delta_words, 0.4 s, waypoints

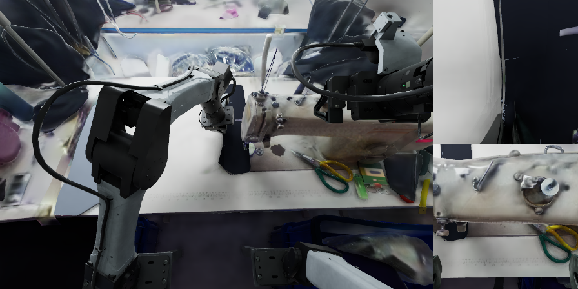R 242 255 212, -2 89 45, 100 1 3, 98. L 34 538 347, 28 96 4, 96 -27 -7, 9. Camera 561, 2 88 47, 100 -2 0

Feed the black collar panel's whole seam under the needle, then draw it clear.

L left 7 down 2 away 13 tipnear 2 ccw 1 tipleft 2 close 6
